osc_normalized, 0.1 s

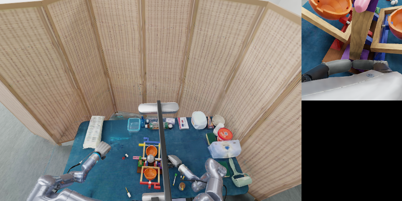R 366 -100 35, -16 82 -55, 97 23 6, 0, tips -8 104 106, -23 117 131, -28 81 85, -45 83 78, -63 85 72. L 400 328 183, 0 0 -100, 91 -42 0, 23, tips -5 93 118, 14 119 146, 16 84 79, 34 90 74, 51 88 66. Camera -97 30 1247, 69 -3 -72, -4 -100 0

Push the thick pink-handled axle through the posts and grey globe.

[0.001, 0.012, -0.002, 0.000, 0.000, 0.000, 1.00, 0.000, 0.000, 0.000, 0.000, 0.000, 0.000, 0.000, 0.000, 0.000, 0.000, 0.000, 0.000, 0.000, 0.000, 0.000, 0.000, 0.000, 0.000, 0.000, 0.000, 0.000, 0.44, 0.000, 0.000, 0.000, 0.000, 0.000, 0.000, 0.000, 0.000, 0.000, 0.000, 0.000, 0.000, 0.000, 0.000, 0.000]
